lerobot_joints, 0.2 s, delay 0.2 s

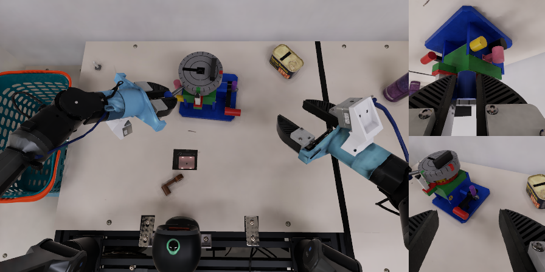R joints -28 65 -33 76 57 -96, 308 -218 195, 70 55 -44, 53 -83 -19, 69. L joints -17 91 -58 -52 31 -108, 374 71 138, 45 -56 -70, 77 64 -1, 20. Camera 109 -27 685, 29 1 -96, 1 -100 -1
{"right_j1.pos": -27.8, "right_j2.pos": 65.3, "right_j3.pos": -32.9, "right_j4.pos": 75.7, "right_j5.pos": 57.4, "right_j6.pos": -96.1, "right_grip.pos": 74, "left_j1.pos": -16.9, "left_j2.pos": 90.8, "left_j3.pos": -57.8, "left_j4.pos": -51.9, "left_j5.pos": 31.5, "left_j6.pos": -108.3, "left_grip.pos": 21}

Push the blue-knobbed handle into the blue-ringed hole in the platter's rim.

{"right_j1.pos": -27.8, "right_j2.pos": 65.3, "right_j3.pos": -32.9, "right_j4.pos": 75.7, "right_j5.pos": 57.4, "right_j6.pos": -96.1, "right_grip.pos": 74, "left_j1.pos": -18.4, "left_j2.pos": 92.6, "left_j3.pos": -60.3, "left_j4.pos": -50.2, "left_j5.pos": 30.5, "left_j6.pos": -110.4, "left_grip.pos": 0}
